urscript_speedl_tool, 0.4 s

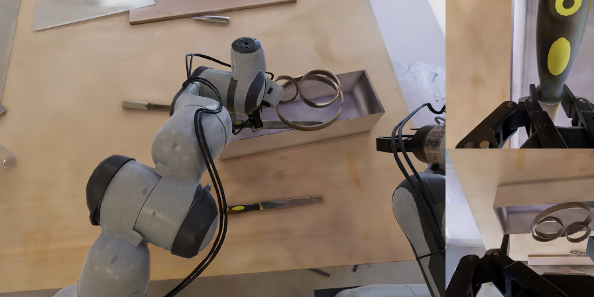R 392 727 366, -2 86 51, -100 2 -7, 88. L 91 999 560, 12 99 -7, -24 9 97, 32. Camera 1132, -1 90 43, 100 1 0

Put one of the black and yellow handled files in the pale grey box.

speedl(in_tool([0.000, 0.000, 0.000, 0.00, 0.00, 0.00]), a=5) # right
rq_move(0) # right
speedl(in_tool([-0.012, 0.018, 0.120, 0.20, -0.12, -0.05]), a=5) # left
rq_move(255) # left
